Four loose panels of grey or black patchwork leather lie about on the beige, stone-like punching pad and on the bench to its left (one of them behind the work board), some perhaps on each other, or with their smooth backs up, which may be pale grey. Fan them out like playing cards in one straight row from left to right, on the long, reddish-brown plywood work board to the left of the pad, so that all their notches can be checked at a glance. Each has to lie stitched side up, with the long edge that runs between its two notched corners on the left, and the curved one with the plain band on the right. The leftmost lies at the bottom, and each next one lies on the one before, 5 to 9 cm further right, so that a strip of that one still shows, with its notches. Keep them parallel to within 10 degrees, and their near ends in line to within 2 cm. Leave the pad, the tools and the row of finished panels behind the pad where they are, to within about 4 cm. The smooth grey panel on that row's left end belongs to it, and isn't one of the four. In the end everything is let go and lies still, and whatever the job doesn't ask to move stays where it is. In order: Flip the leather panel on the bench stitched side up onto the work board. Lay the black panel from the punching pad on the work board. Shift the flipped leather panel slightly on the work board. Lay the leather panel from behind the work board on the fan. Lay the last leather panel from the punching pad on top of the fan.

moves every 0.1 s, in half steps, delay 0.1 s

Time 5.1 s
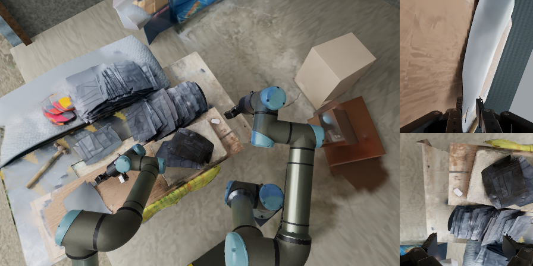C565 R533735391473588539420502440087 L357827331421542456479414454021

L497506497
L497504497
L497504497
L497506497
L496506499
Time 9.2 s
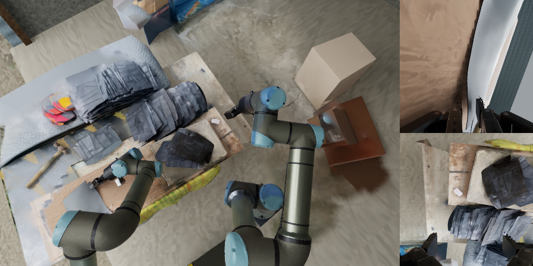C565 R533735391473588539420502440087 L352832328420542457479414455021

L504496501
L500498500
L496498499
L494498497
L493496496
L496496496
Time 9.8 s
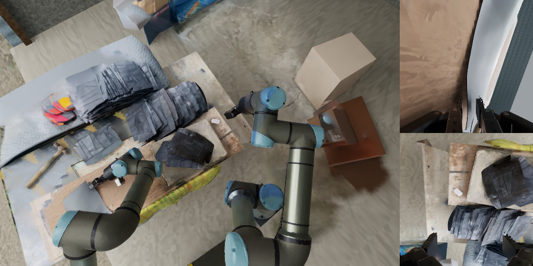C565 R533735391473588539420502440087 L352832328421542457479413455021

L493496496
L496498496
L494498497
L497498497
L494496497
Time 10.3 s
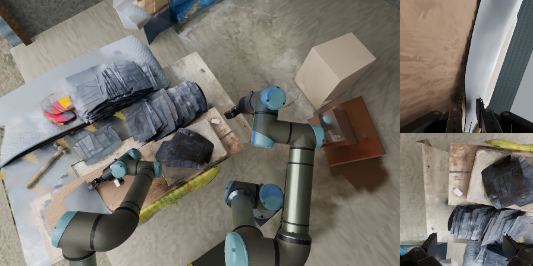C565 R533735391473588539420502440087 L351832327421542457479413455021

L494496497
L494496497
L494498497
L496498496
L496496496
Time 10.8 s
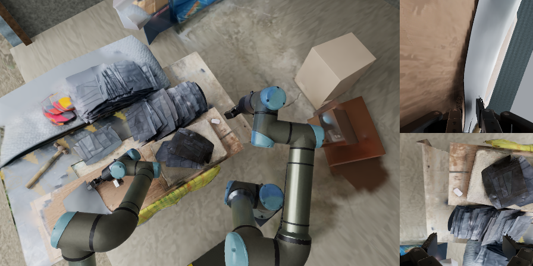C565 R533735391473588539420502440087 L350832327421542457479413455021

L497496497
L497496500
hold
hold
hold
L500498500500500500480
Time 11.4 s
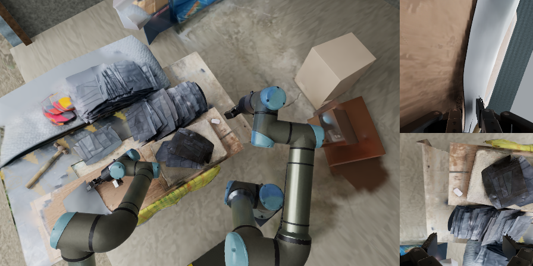C565 R533735391473588539420502440087 L349832326421542457479413455021

L500500500500500500480
L500500500500500500482
L500500500500500500486
L500500500500500500486
L500500500500500500486
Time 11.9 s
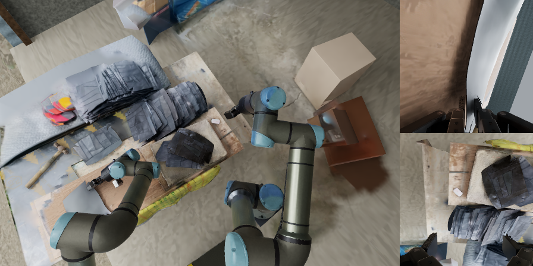C565 R533735391473588539420502440087 L349832326420542457479413455015

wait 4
L503486500506496514490
L504474498510492528490
L504456496513488531490
L501452493510486522488
L494444489508484510490
L488442486506484503492
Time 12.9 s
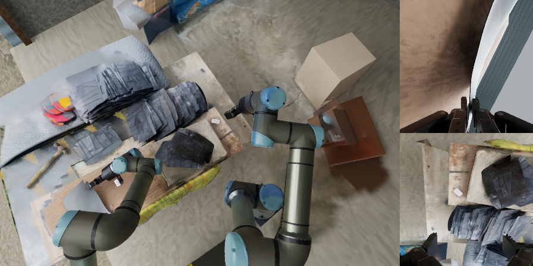C565 R533735391473588539420502440087 L349824325418532453496415448009

L484444482503484497493
L482444481504484496494
L484432485505488494495
L487418488508494491500
L493440493472516469500
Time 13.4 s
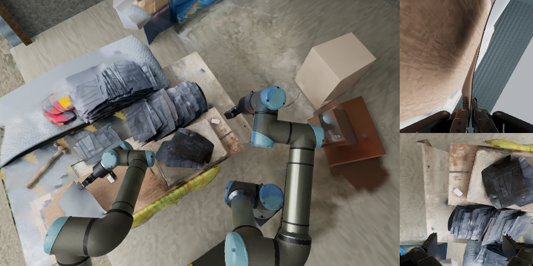C565 R533735391473588539420502440087 L346810322425536445500417445005

L496474496435534446496
L500502497408548432496
L501502499406548434496
L500500500406550434496
L500500500406550434496
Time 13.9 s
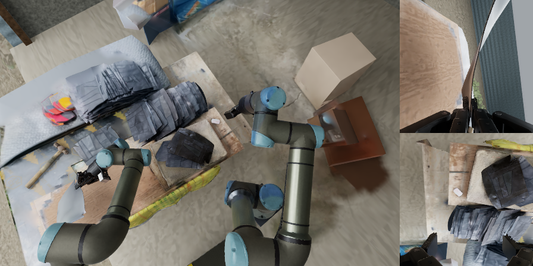C565 R533735391473588539420502440087 L345805321426539446454411499005

L500502500408550432496
L500502500406548434496
L500502500406548434496
L500502500405548432496
L501502499406548431496
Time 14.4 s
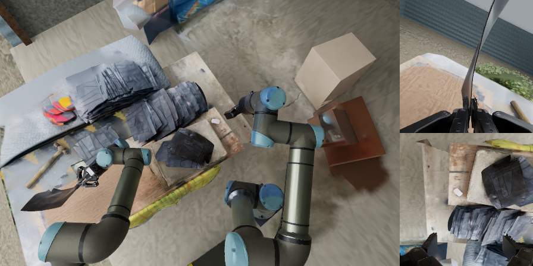C565 R533735391473588539420502440087 L345804321425539446434470569005

L501502499408548432496
L499502499406548434496
L500502500406550434496
L500502500405550432496
L500502500408550432496
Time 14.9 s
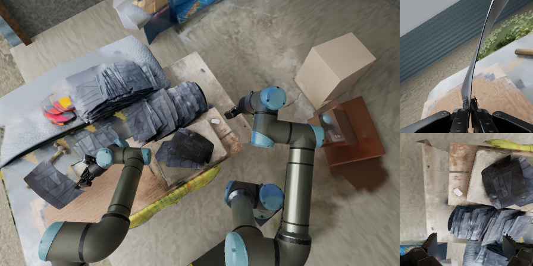C565 R533735391473588539420502440087 L345805321426539446472556578005

L500500500441532457496
L500500500474514481496
hold
hold
hold
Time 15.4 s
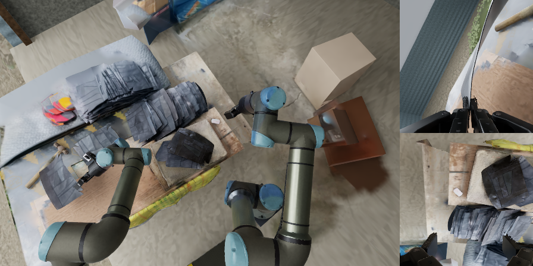C565 R533735391473588539420502440087 L345804321426539446502582557005

hold
L482486481504488501496
L440438432513456501496
L393374365526416502496
L374316306533384506496
L419368361522420506496
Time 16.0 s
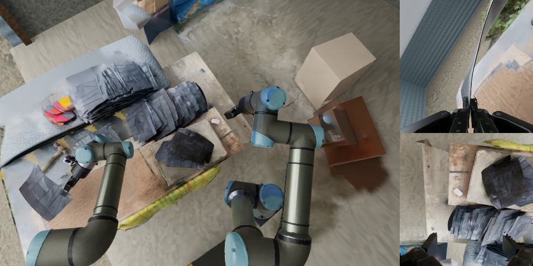C565 R533735391473588539420502440087 L333791306446544428482577561005

L439366353517420508496
L461374359515424508496
L462366352516420509496
L488434430506462505496
L498482482501490501496
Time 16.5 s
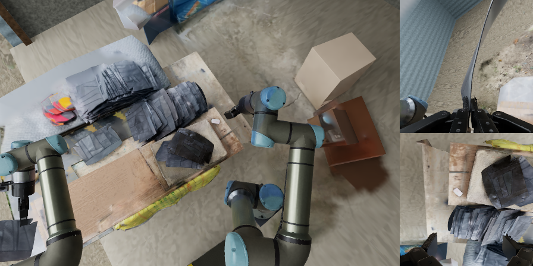C565 R533735391473588539420502440087 L321762274493553416442567547005

hold
hold
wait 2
R497504503497498500500
R492514515493494502500
R483532528485486502500
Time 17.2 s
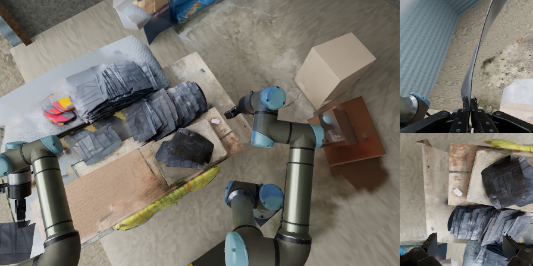C565 R533735392472588538420501440087 L321760273495554416441566546005

R472552542476478503500
R463572553469472504500
R453590560464468507500
R443606562458464510500
R433622558455462511500
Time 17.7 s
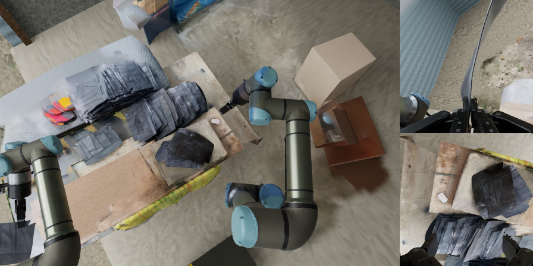C565 R525750402464592513433484428087 L321760273495554416441566546005

R426638552452460511500
R423650540451460512500
R422658529451462515500
R423660516454466515500
R425658505457468515500
